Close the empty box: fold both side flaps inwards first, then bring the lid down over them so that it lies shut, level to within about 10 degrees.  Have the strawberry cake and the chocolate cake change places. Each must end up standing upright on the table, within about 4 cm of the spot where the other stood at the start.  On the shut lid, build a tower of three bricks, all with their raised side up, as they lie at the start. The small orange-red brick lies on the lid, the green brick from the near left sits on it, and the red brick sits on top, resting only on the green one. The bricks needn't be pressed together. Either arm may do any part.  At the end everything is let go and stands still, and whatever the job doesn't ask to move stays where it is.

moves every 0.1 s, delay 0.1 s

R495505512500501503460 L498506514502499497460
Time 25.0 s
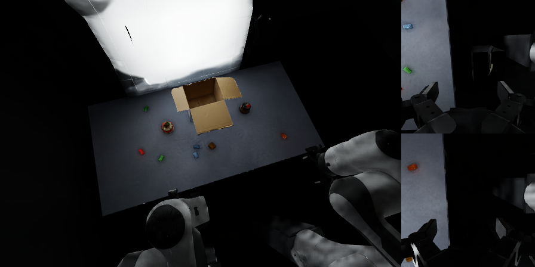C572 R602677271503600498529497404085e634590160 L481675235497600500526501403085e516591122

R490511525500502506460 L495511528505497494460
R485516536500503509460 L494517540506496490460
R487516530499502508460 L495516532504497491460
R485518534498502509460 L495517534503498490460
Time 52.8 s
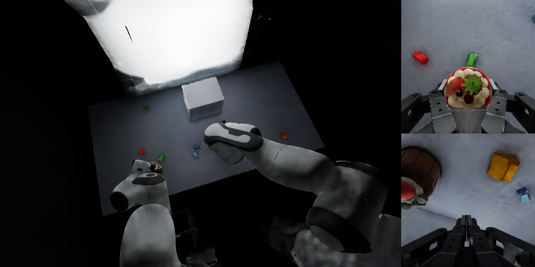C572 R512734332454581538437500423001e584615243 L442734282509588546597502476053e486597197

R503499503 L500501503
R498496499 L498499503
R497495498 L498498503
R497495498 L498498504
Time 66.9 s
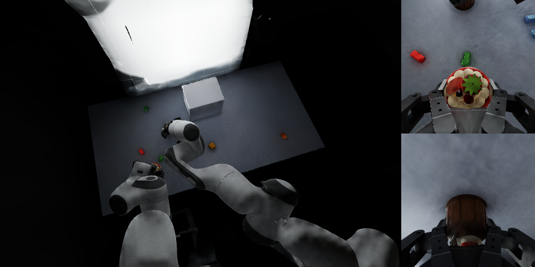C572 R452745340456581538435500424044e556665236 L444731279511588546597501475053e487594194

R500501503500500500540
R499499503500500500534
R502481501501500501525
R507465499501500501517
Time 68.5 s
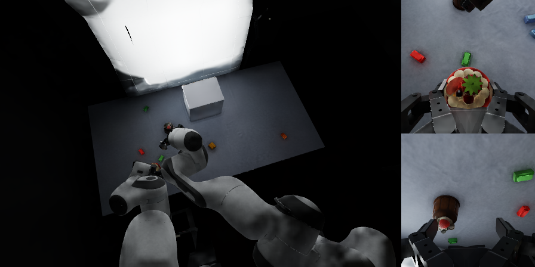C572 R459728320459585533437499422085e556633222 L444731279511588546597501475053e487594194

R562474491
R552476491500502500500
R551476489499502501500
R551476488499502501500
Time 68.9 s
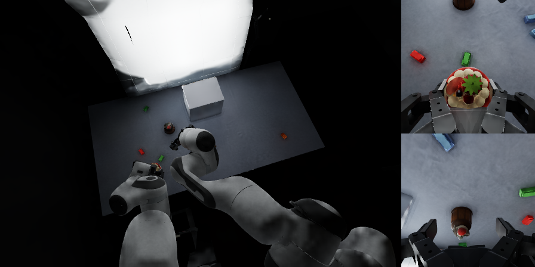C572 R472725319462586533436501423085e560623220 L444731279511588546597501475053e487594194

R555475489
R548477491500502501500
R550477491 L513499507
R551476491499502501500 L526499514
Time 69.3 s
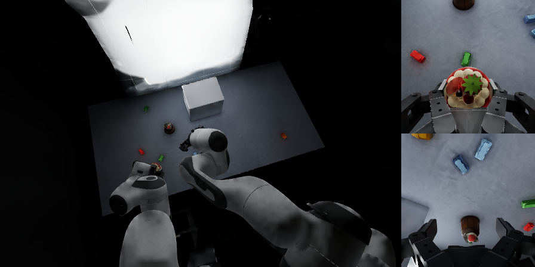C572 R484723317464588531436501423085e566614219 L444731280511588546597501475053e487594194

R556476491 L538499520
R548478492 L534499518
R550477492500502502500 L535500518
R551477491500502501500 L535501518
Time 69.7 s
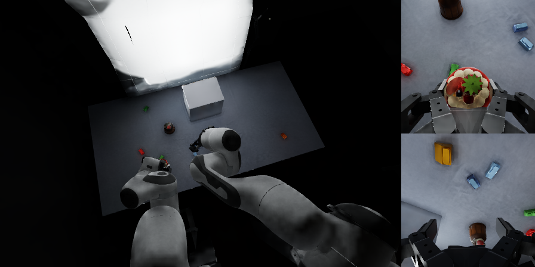C572 R498720315465589529436501423085e574606218 L455731286511588546596502473053e490594195

R555477490 L537501520
R548479492500502501500 L530501518
R551479492 L530501519
R553478493500501500500 L529501520
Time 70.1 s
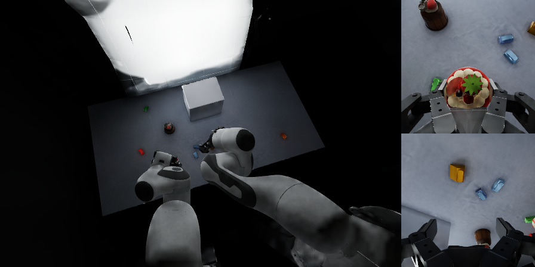C572 R509718313466590528436500423085e581600217 L466730291511588546596502473053e494595197

R558478493 L532501522
R550480493 L526502519
R551480492500502500500 L528502519
R552480491 L529502520501498499490
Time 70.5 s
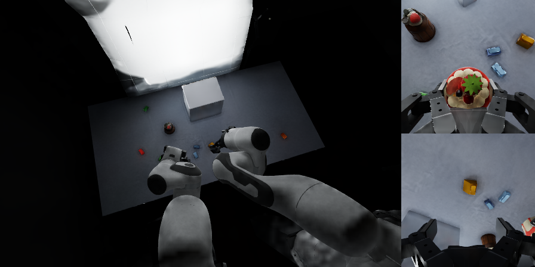C572 R521715312468591527436500423085e588595216 L475730296511588546596502473053e496596199

R556480490499502500500 L532502522
R547482490 L526502519
R548481488498502501500 L528502520
R549482487498502501500 L529502520
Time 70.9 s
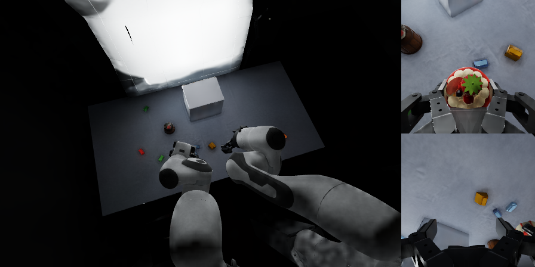C572 R534712311470592527437502423085e597591214 L485730301512588546596502473053e499597202

R553482486497503501500 L533502522
R545484486497503502500 L527502519
R546483485497503503500 L528502520
R547483485497503503500 L528502521
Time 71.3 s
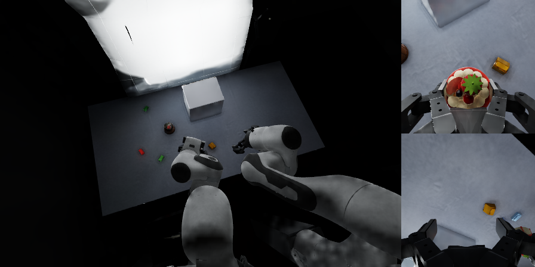C572 R545710310473593526437504422085e605588212 L494730306512588547596501473053e502598204

R551483484496503502500 L531502523
R543485485497504503500 L524503520
R544484485497504503500 L525503520
R545484484497504503500 L525503521
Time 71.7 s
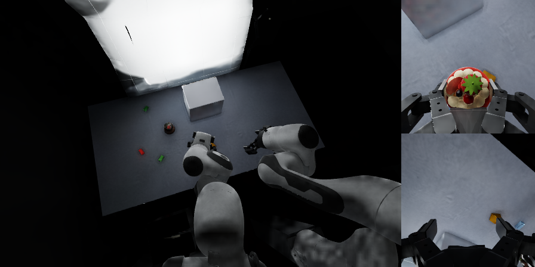C572 R558708309475594525437504422085e615585210 L504730311512587547596501473053e506600206

R549484484497503503500 L529503523
R540485485497503503500 L523503520
R541485485497503504500 L525503521
R542485484497503503500 L525503521
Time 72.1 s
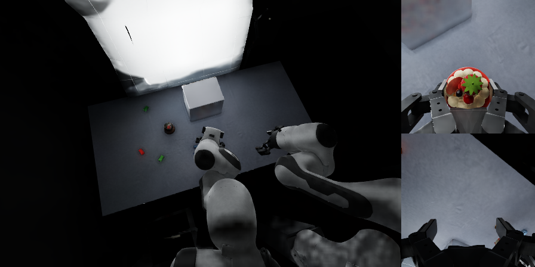C572 R572705307477595522437503422085e626584206 L515730317512588547596501473053e513603209

R546485484498503503500 L528502524
R538486485498504503500 L523503520
R539486485498504503500 L525503521
R539486484498503503500 L527504522
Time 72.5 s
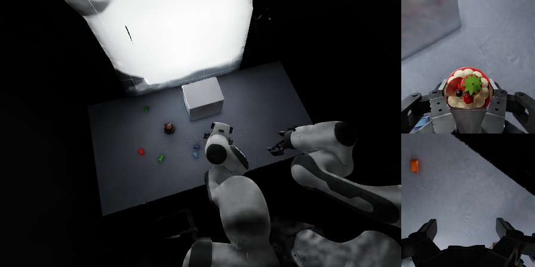C572 R584703305479596520437503423085e634584200 L524729322511587548597502474053e519605211

R544486484498503503500 L529504525
R536487485499502503500 L524504521
R536487485499501503500 L525505525
R536488485499501503500 L526506529
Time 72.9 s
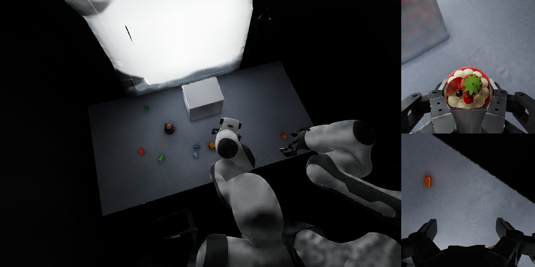C572 R596700304481596519435502424085e640584195 L534729328512587548597501474053e526609212

R539488485 L529506534
R532490487500500503500 L524506530
R535489486500500503500 L523508533
R537489485499500502500 L522509535499500500490
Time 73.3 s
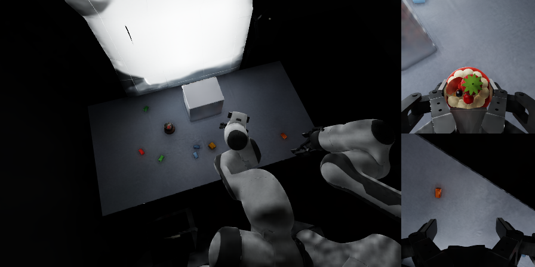C572 R607698302482597517435502424085e644585189 L543730335512587548597501474053e531614215

R541488485 L523509539
R545487485499500502500 L523510544
R546486486 L523511547
R545486487499500502500 L522512548
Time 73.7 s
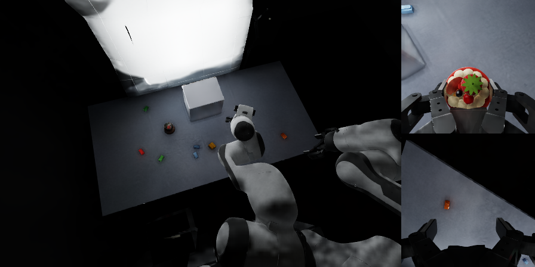C572 R621696299485598515435501424085e647586184 L551731345513587547596500473053e535622219

R545485489 L522513549
R545485490500500502500 L522514549
R544486490500500502500 L522515550
R545486490499500501500 L518518543
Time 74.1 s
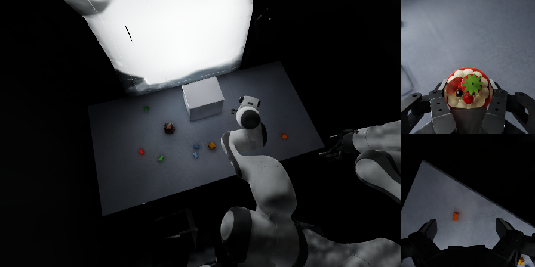C572 R634693297486598513435501424085e649587179 L557734356514587547596499473053e538633223

R544486490 L515521536
R541487492500500501500 L510522529
R530489493 L505518523
R525491494 L500516517
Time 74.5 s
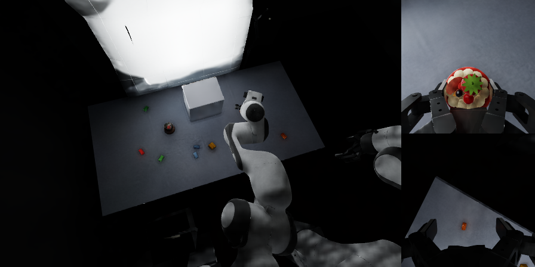C572 R649690295488599512435501424085e650588175 L563739365513587547596500473053e539646228

R520492494500500502500 L497513513
R518493494 L495512509
R516494495 L495510507
R514494496 L495509505
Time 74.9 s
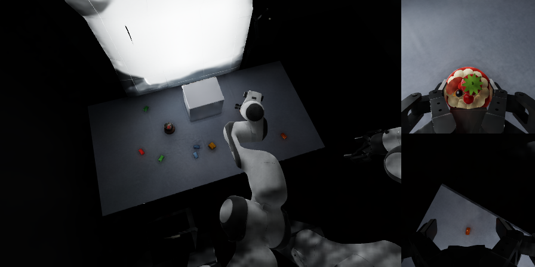C572 R654689294489599511435501424085e650589175 L563743366513587548596500473053e539652229

R512495496 L495507504
R511495496 L495506504
R510496496500500502500 L495506504
R510496496 L495506504
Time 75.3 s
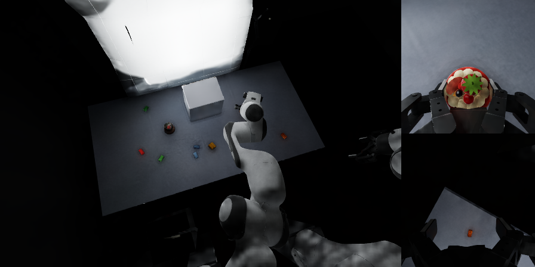C572 R658688294489599510435501424085e650589174 L563745367513587548596500473053e539654230

R509496497 L495506504
R506497497 L495504504
R504498498 L495502504
R502499498 L495501504
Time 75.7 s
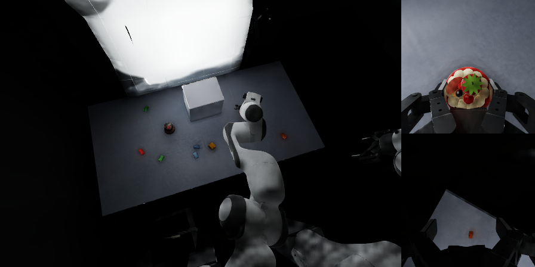C572 R660687293489599510435501424085e650589174 L563746367513587548596500473053e539655230

R502499498 L495501503
R501499498 L496501503
R501499498 L497501502
R499498499 L498501501
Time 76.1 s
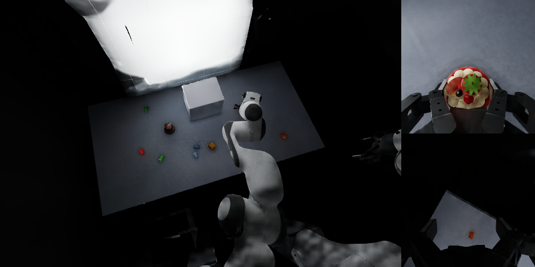C572 R661688293489599510435500424085e650589174 L562746368512587547597500474053e538656230

R497498499
R496498500
R496498500
R496499500
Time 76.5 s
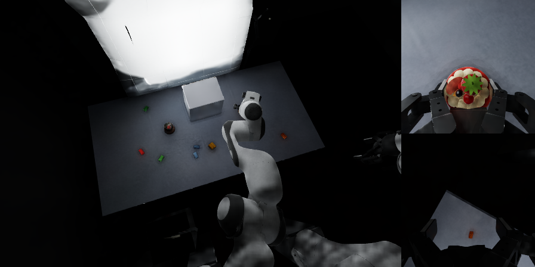C572 R661687293488599511435500424085e651589173 L562747368512587547597501474053e538656230

R497500500
R497501501
R497502501
R497502501
